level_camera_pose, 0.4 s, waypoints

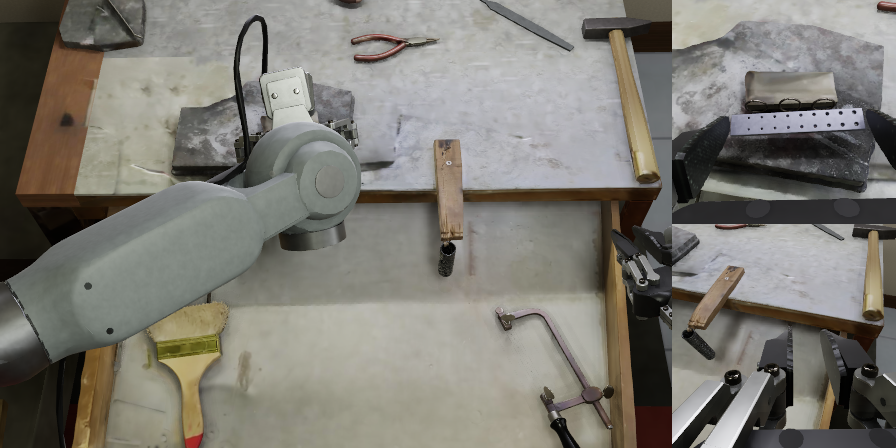R 249 747 437, -21 51 84, 97 0 24, 22. L -88 818 623, -10 74 67, 99 -1 16, 85. Camera 859, -4 85 52, 100 5 0
R562687359479551584597500524022 L478704406490574567599499516085

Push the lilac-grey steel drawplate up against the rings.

R562687359479551584597500524021 L477709406489574567599500516082
